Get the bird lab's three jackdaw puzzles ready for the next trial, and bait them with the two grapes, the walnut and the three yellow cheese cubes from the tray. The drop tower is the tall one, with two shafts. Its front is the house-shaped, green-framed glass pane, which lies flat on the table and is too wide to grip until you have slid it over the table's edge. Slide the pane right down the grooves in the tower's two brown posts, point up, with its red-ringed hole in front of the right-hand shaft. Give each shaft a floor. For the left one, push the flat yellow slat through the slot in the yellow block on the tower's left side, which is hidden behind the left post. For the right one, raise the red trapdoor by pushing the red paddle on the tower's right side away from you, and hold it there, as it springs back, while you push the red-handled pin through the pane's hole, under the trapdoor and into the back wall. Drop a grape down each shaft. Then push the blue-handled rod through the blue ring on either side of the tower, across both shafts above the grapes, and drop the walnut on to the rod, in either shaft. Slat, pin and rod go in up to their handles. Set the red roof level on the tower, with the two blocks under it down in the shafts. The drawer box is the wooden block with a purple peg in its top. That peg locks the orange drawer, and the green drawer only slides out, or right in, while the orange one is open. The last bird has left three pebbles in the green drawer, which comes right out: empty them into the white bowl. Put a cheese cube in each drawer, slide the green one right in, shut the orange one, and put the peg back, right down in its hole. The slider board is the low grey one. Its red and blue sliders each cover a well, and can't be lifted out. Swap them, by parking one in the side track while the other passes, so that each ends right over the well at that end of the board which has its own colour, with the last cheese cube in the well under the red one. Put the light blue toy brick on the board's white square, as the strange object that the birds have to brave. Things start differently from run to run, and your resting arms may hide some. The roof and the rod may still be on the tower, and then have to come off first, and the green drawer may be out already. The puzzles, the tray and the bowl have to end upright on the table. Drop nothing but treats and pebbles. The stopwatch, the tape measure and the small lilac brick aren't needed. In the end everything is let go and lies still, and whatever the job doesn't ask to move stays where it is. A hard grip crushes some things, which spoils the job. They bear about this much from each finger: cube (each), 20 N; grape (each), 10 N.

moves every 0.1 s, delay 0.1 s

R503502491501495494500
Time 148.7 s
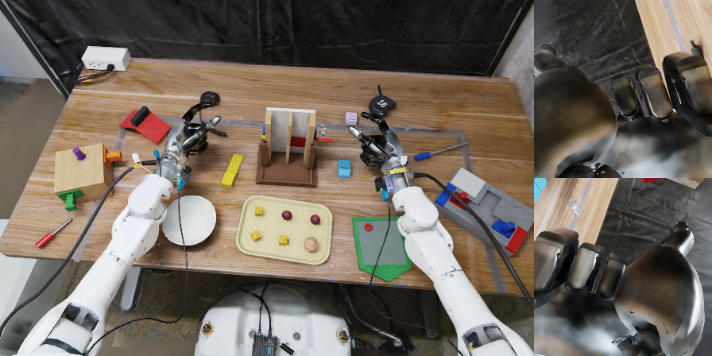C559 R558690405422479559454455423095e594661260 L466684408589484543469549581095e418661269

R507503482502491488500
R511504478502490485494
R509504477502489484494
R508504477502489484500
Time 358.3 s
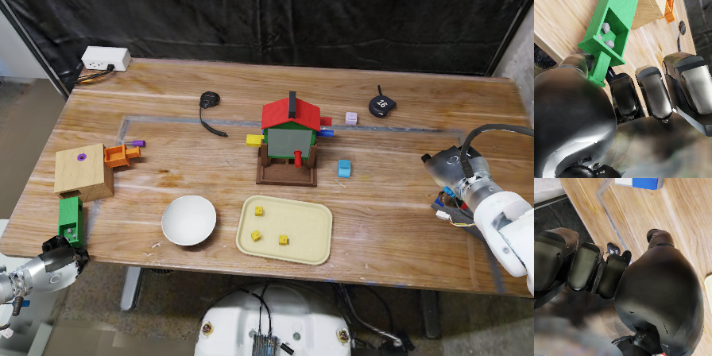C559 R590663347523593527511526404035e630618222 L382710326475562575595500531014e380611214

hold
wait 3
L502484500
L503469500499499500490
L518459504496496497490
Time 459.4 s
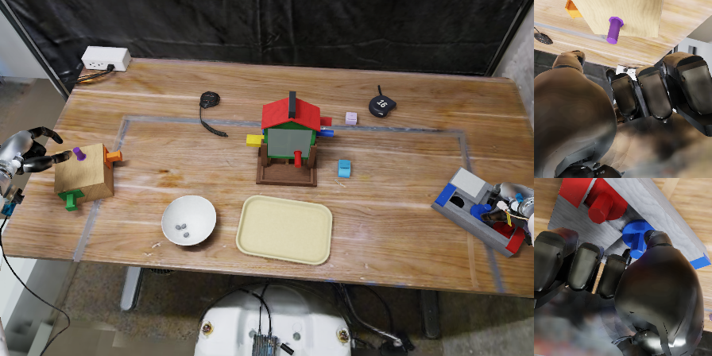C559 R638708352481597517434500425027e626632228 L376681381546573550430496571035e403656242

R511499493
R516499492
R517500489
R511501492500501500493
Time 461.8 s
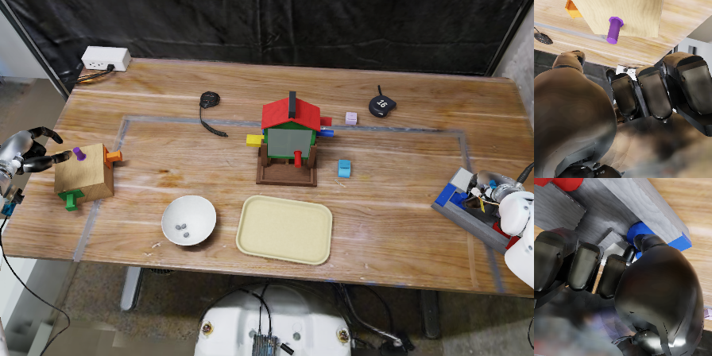C559 R628709361481597517434500425005e625635237 L376681381546573550430496571035e403656242

hold
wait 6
R502486498
R504471496500499499500
R495473501503492495505
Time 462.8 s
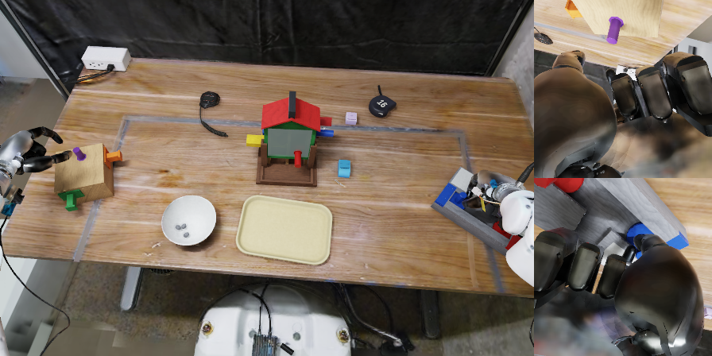C559 R628706361480597517434499425005e625634237 L376681381546573550430496571035e403656242

R487484505504486492505
R479497504503483492500
R479500505503483492500
R478502505503483492506
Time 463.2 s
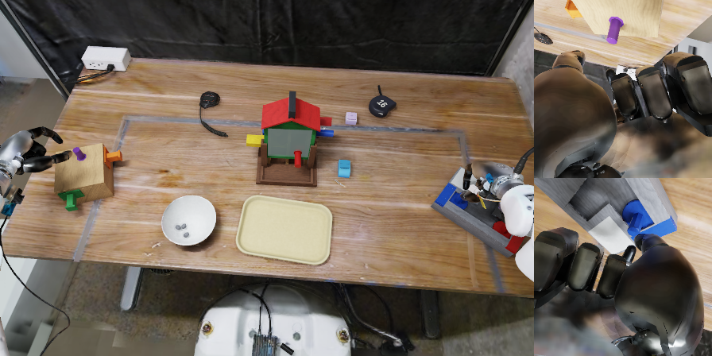C559 R622700363487597519450510414006e627629235 L376681381546573550430496571035e403656242

R478503504503483492506
R479504504502484491506
R480504505502484491500e499503504
R478502507503483492505e497507503
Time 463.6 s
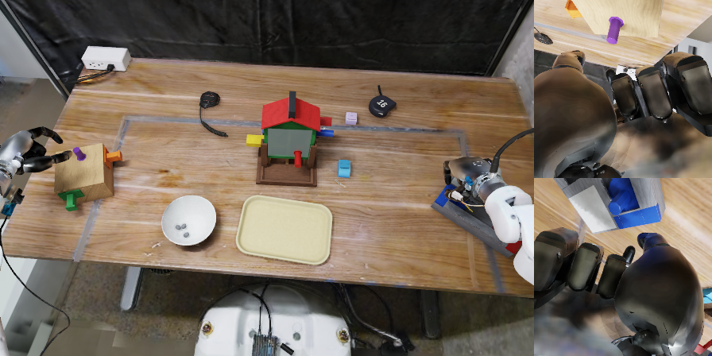C559 R612701366495598520474518405013e629626237 L376681381546573550430496571035e403656242

R478501507503484493500
R480500508504484492505
R480500508504484492500
R479501507503484492505e497505508
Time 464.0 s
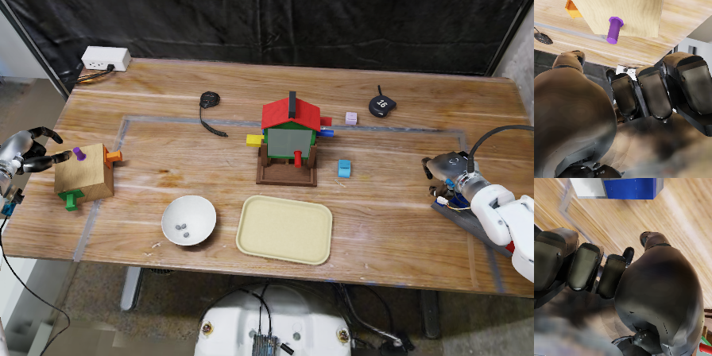C559 R602701370501597525503525403019e628627240 L376681381546573550430496571035e403656242

R479501507503484492500e496509508
R479500508503484493505
R480499509504484492500
R480499509504484491506
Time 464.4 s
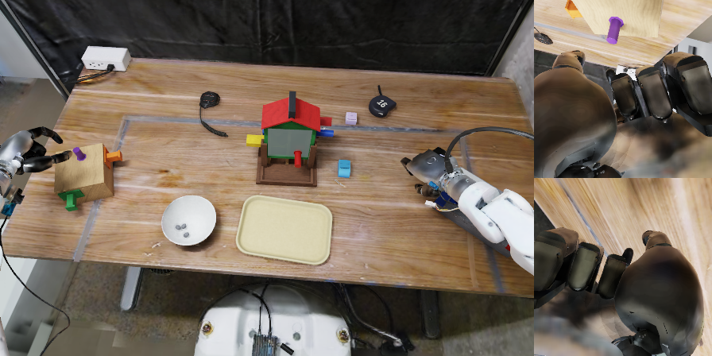C559 R594701372506596529526526407024e628628243 L376681381546573550430496571035e403656242

R478500508503484492500
R478500509503483492505e494509514
R479499509503483492500e494510514
R479498510504484493505
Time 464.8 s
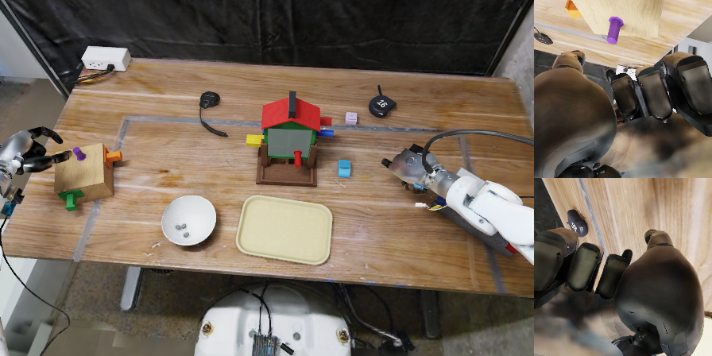C559 R585702375510593534551525418030e627630249 L376681381546573550430496571035e403656242

R479497511504484493500
R478499509503484492505
R478499509503484492500
R478498509504484493505
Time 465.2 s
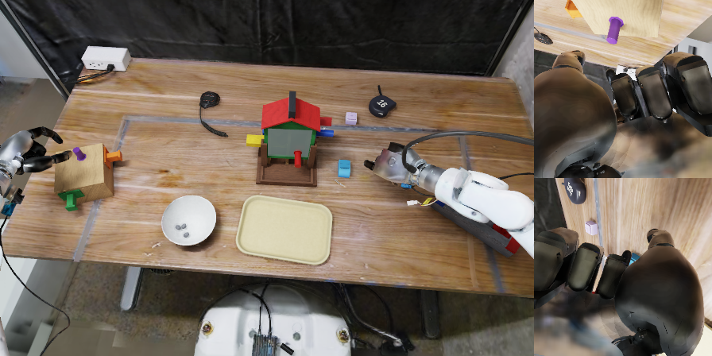C559 R576702378512590541572521434036e625632256 L376681381546573550430496571035e403656242

R478498510504484493500
R478499509503484492505
R477499509503484492500
R477498509503484493505
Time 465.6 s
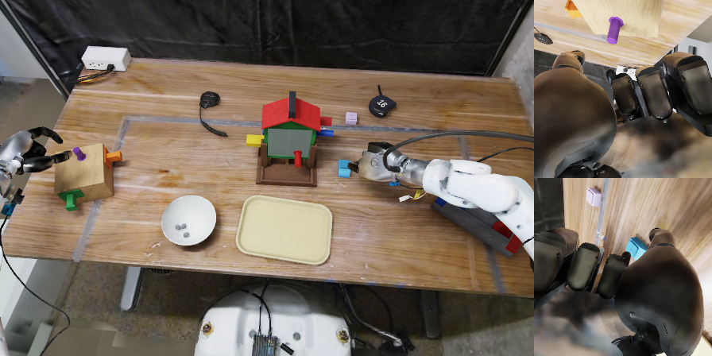C559 R567702382512587548587514454042e622632264 L376681381546573550430496571035e403656242

R477498509503483493500
R478499509504484492505
R481499509503486493500
R486500505501490496500
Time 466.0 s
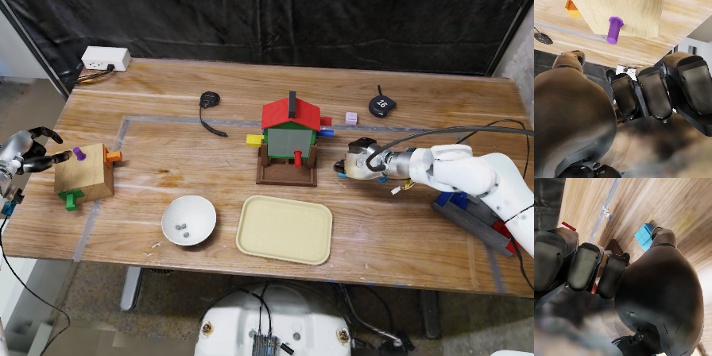C559 R558703385510583555597505476047e618632273 L376681381546573550430496571035e403656242

R493503506501495498500
R498508505
R499510503500499499500
R499508503500498499500
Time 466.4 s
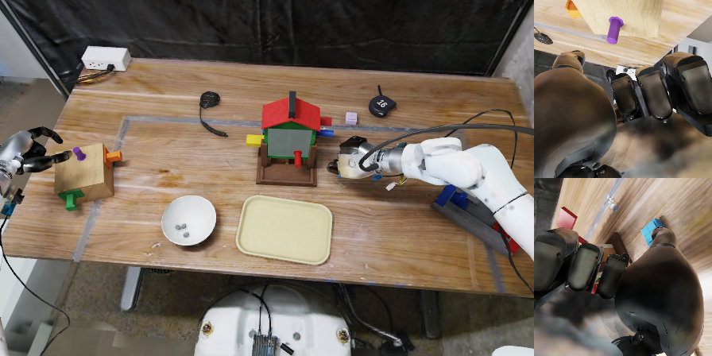C559 R555704387508582556599502483048e616633277 L376681381546573550430496571035e403656242

R499506503
R500507504500499499500
R500508503
R499505502
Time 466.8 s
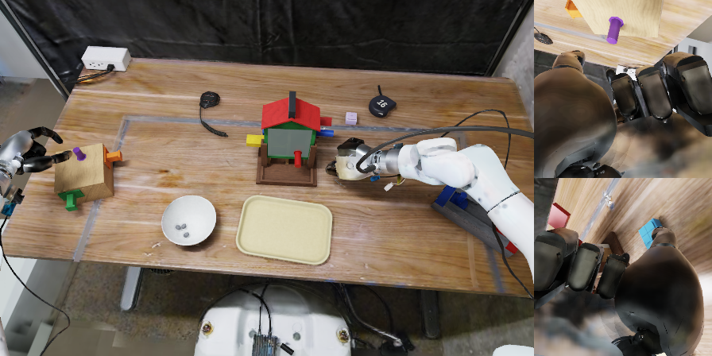C559 R554707388508582557599500485048e615633278 L376681381546573550430496571035e403656242

R500502501
hold
R502500501
R502500501
hold
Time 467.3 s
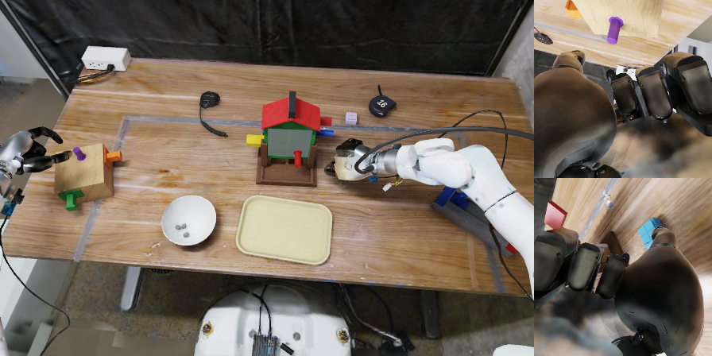C559 R554708388508582557599500485048e614634279 L376681381546573550430496571035e403656242

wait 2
R501508503500498500500
R501515505
R501517504
R500514503
